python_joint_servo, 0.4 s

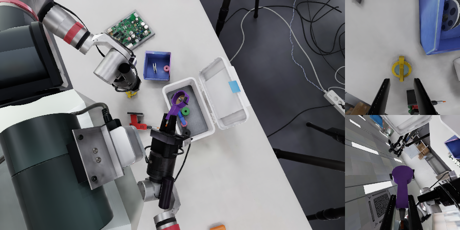R joints -28 -39 81 -100 -55 -47 5, 208 64 281, 54 81 23, -48 53 -71, 20. L joints -5 63 -45 -119 28 59 -18, 111 288 66, -1 -1 -100, 80 -60 0, 48. Camera 182 -23 918, 6 14 -99, 91 -40 0
right.servo_j([-0.486, -0.673, 1.405, -1.743, -0.953, -0.825, 0.081])
right.gripper.move(0.020)
left.servo_j([-0.080, 1.102, -0.784, -2.085, 0.494, 1.033, -0.314])
left.gripper.move(0.048)

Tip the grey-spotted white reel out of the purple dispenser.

right.servo_j([-0.435, -0.696, 1.406, -1.748, -0.989, -0.916, 0.159])
right.gripper.move(0.000)
